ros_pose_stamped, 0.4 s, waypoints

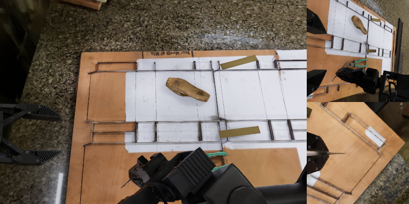R 225 59 100, 3 42 -91, 69 65 32, 7. L 276 225 248, 20 -74 -64, -97 -26 0, 72. Camera 170 6 776, 37 5 -93, 12 -99 0
right_pose: {position: {x: 0.2251, y: 0.0586, z: 0.0995}, orientation: {x: -0.368, y: -0.905, z: -0.204, w: 0.067}}
right_gripper: {position: 0.0071}
left_pose: {position: {x: 0.2764, y: 0.2246, z: 0.2479}, orientation: {x: 0.718, y: -0.553, z: 0.336, w: 0.256}}
left_gripper: {position: 0.0715}

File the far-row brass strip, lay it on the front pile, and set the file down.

right_pose: {position: {x: 0.2117, y: 0.0915, z: 0.0615}, orientation: {x: -0.309, y: -0.934, z: -0.179, w: 0.013}}
right_gripper: {position: 0.0000}
left_pose: {position: {x: 0.2763, y: 0.2247, z: 0.2478}, orientation: {x: 0.718, y: -0.553, z: 0.336, w: 0.256}}
left_gripper: {position: 0.0724}
